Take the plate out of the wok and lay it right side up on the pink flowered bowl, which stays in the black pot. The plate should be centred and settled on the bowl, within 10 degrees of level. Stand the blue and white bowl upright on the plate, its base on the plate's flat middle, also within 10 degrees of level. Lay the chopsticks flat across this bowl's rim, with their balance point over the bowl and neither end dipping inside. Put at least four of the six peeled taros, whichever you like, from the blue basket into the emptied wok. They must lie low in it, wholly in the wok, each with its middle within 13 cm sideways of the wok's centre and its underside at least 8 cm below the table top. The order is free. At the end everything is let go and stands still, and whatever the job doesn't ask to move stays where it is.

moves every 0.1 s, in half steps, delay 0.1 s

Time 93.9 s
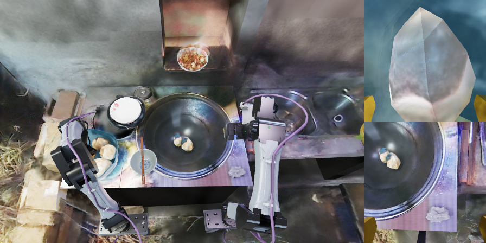C559 R561677341496589545600502505093 L381735324472585455547553571088

L470510502509506513493
L480514504508504507500
L487518509508504503500
L487512509506502502500
L487510509506502502500
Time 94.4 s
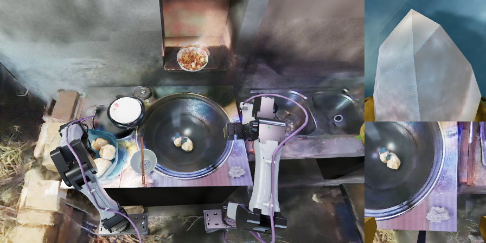C559 R561677341496589545600502505093 L380738323471585456547553571079

L487506507
L487506507
L487504507
L487504507
L487504507504502502460
L487504507504502502460
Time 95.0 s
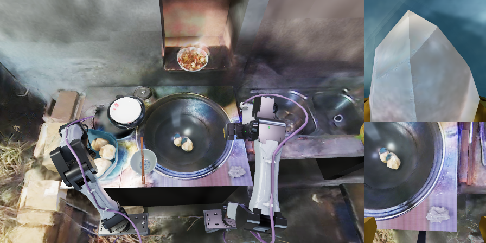C559 R561677341496589545600502505093 L380739323472585456547552571074

L489504507504504502460
L489504507504504502460
L489504507504504502460
L489504507
L489504507
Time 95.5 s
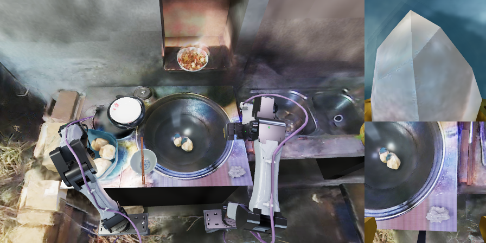C559 R561677341496589545600502505093 L380739323472586456547552571069

L500460506504500502490
L510418505506498498490
L517392519518502497490
L524370530528506496490
L531366536540510495490
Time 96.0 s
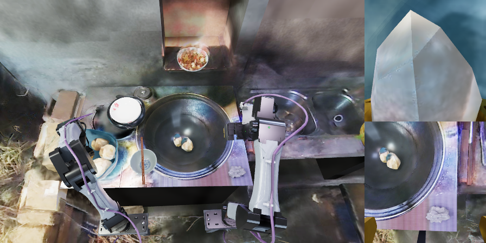C559 R561677341496589545600502505093 L381734325475588460549547573069

L539370541549512494490
L542386549555512492490
L544398557563514491490
L544402555563514491490
L542402555565514493490
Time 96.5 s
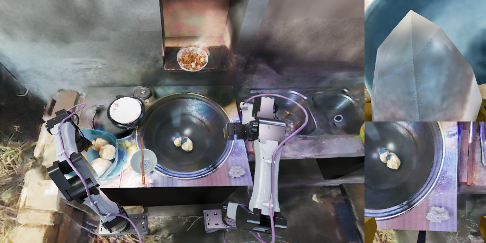C559 R561677341496589545600502505093 L386717332479597487554522582069

L538410549560512497490
L531418544554510496490
L521430538546508500490
L511436535540506503490
L503462534528506504490
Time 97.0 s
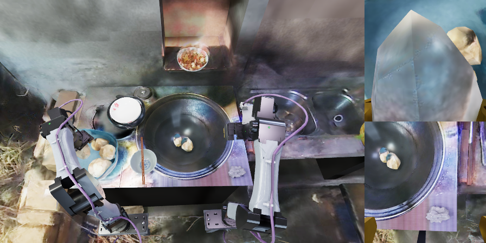C559 R561677341496589545600502505093 L393707335486598512557498582069

L497482536518504501490
L495486534516504503490
L494484532516504505490
L494484532516504505490
L494482532516504505490
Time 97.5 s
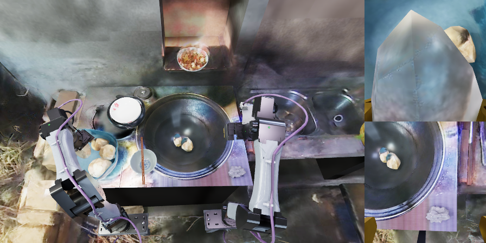C559 R561677341496589545600502505093 L394707336487598514558496582069

L494482532516502505490
L494482532516502505490
L492482531516502505490
L492482531516502505490
L492482531516502505490
L492482531516502505490
L492482531516502505490
L494482528514502505490
L494484522512502505490
L497486516508502505490
